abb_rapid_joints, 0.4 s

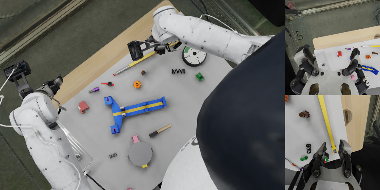R joints -51 -67 47 -67 -72 -41 67, 458 -202 70, 14 5 -99, 93 -34 11, 41. L joints 61 -78 -78 -82 71 0 -66, 553 226 202, 55 -12 -83, -18 -98 3, 120. Camera 189 84 1082, 14 -12 -98, -63 -78 0
T_ROB_R: MoveAbsJ [-51.1,-67.1,47.1,-67.3,-72.2,-40.5,66.9], vmax, fine, tool0;
T_ROB_R: g_MoveTo 40.8;
T_ROB_L: MoveAbsJ [61.0,-77.9,-77.5,-82.4,71.0,0.0,-65.7], vmax, fine, tool0;
T_ROB_L: g_MoveTo 120.2;

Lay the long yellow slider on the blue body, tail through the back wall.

T_ROB_R: MoveAbsJ [-44.6,-70.3,39.6,-58.3,-70.1,-44.2,65.5], vmax, fine, tool0;
T_ROB_R: g_MoveTo 34.0;
